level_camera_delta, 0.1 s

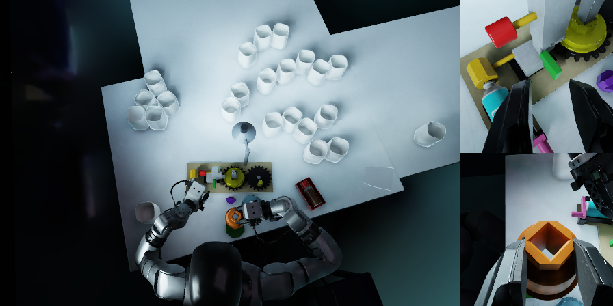R 20 980 116, -85 51 -12, -15 -1 99, 34. L -100 1054 221, 41 64 65, 84 0 -54, 30. Camera 1150, 0 94 33, 100 0 0

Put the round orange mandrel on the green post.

R499514477499480499466 L500500500500500500499
